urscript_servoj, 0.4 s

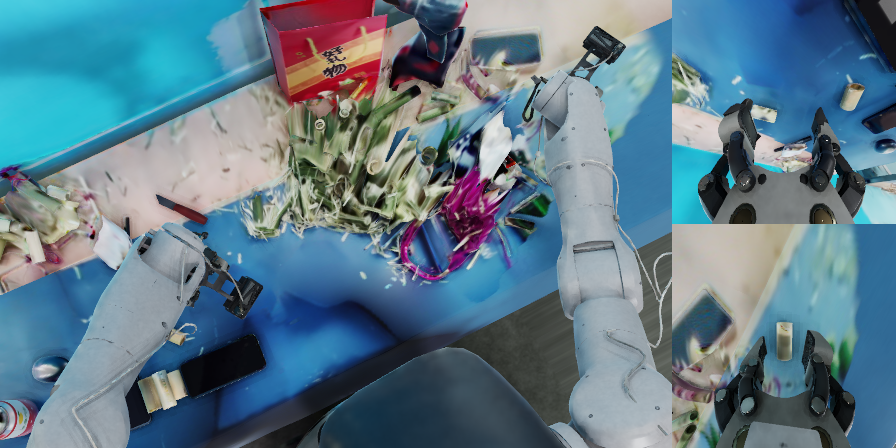R joints -47 -59 96 -45 -64 40 44, 489 -660 48, 26 -56 -79, -91 -42 0, 52. L joints -8 -70 39 -67 98 -49 21, 474 173 60, 0 -2 -100, -54 84 -2, 74. Camera 210 28 1276, 20 -10 -97, -46 -89 0
servoj([-0.8168, -1.0295, 1.6749, -0.7809, -1.1126, 0.7050, 0.7681]) # right
rq_move(144) # right
servoj([-0.1435, -1.2235, 0.6790, -1.1763, 1.7124, -0.8487, 0.3643]) # left
rq_move(98) # left

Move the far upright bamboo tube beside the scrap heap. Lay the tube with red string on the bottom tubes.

rq_move(145) # right
servoj([-0.1639, -1.3496, 0.8070, -1.0809, 1.8479, -0.6944, 0.4383]) # left
